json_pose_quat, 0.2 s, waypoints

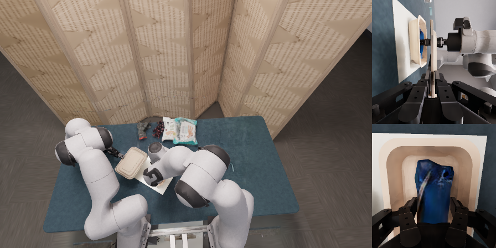R 318 124 33, 1 0 -100, -45 -90 0, 51. L 374 375 115, -38 -91 -14, -6 -12 99, 7. Camera -128 -32 1223, 57 1 -82, 2 -100 1
{"right": {"position": [0.318, 0.124, 0.033], "rotation": [0.001, 0.973, -0.229, 0.004], "gripper": 0.051}, "left": {"position": [0.374, 0.375, 0.115], "rotation": [0.644, 0.739, -0.151, -0.128], "gripper": 0.007}}

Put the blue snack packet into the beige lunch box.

{"right": {"position": [0.321, 0.130, 0.030], "rotation": [-0.002, 0.972, -0.234, 0.001], "gripper": 0.011}, "left": {"position": [0.373, 0.375, 0.114], "rotation": [0.645, 0.738, -0.152, -0.129], "gripper": 0.000}}
